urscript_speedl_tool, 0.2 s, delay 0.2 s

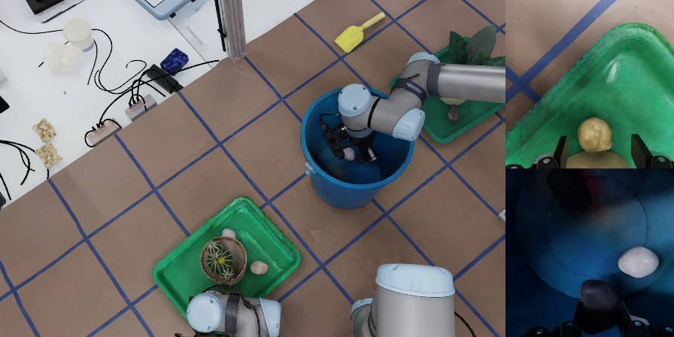R 259 1367 599, 23 97 -1, -39 10 91, 34. L -143 1399 196, 2 98 21, -100 0 6, 61. Camera 1454, -4 93 38, 100 4 0

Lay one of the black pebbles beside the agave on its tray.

speedl(in_tool([-0.032, 0.003, -0.133, -0.02, 0.05, 0.00]), a=5) # right
rq_move(255) # right
speedl(in_tool([-0.003, -0.002, -0.104, 0.00, 0.00, 0.00]), a=5) # left
rq_move(81) # left
